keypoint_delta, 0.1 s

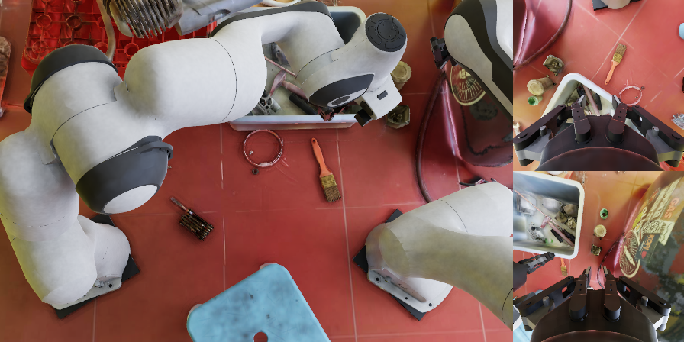R 401 862 482, -1 100 0, 98 1 22, 24. L 207 993 435, -3 100 5, -80 1 -60, 55. Camera 1185, 2 96 28, 100 -2 0

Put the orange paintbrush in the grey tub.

R500500500496500499505500501 L499531440494500502515500485
